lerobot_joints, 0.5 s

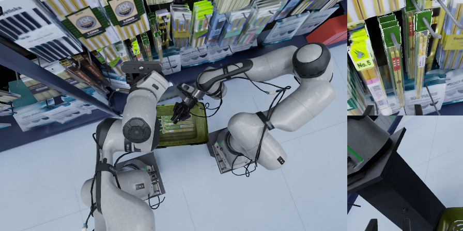R joints -65 65 52 -153 -1 144 -90, 208 -17 464, -50 80 -34, 76 22 -61, 28. L joints -8 -52 -32 -164 -22 161 -4, 391 35 823, 70 -20 -68, -30 -95 -3, 42. Camera 98 29 1514, 13 -5 -99, -31 -95 1
{"right_j1.pos": -65.3, "right_j2.pos": 65.3, "right_j3.pos": 52.5, "right_j4.pos": -152.8, "right_j5.pos": -1.2, "right_j6.pos": 144.2, "right_j7.pos": -89.8, "right_grip.pos": 32, "left_j1.pos": -8.5, "left_j2.pos": -51.6, "left_j3.pos": -31.5, "left_j4.pos": -163.6, "left_j5.pos": -21.9, "left_j6.pos": 160.5, "left_j7.pos": -4.5, "left_grip.pos": 48}

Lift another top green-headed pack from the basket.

{"right_j1.pos": -45.2, "right_j2.pos": 63.0, "right_j3.pos": 49.1, "right_j4.pos": -153.0, "right_j5.pos": -2.2, "right_j6.pos": 164.5, "right_j7.pos": -81.4, "right_grip.pos": 32, "left_j1.pos": -13.4, "left_j2.pos": -55.6, "left_j3.pos": -13.5, "left_j4.pos": -158.0, "left_j5.pos": -18.5, "left_j6.pos": 139.7, "left_j7.pos": 11.1, "left_grip.pos": 47}
